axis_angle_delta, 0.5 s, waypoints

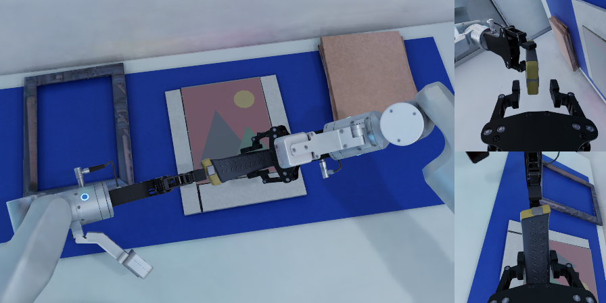R 516 -4 143, 11 82 -56, 88 18 44, 34. L 497 97 142, 23 -97 -7, 41 17 -90, 39. Camera 88 77 1013, 46 -4 -89, -8 -100 0

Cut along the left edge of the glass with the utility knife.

right position: 0.0 0.0 0.1; rotation: -0.09 -0.90 -0.43 0.1; gripper: 0.0
left position: 0.7 -3.5 -0.2; rotation: 0.53 0.80 0.29 0.3; gripper: 3.4
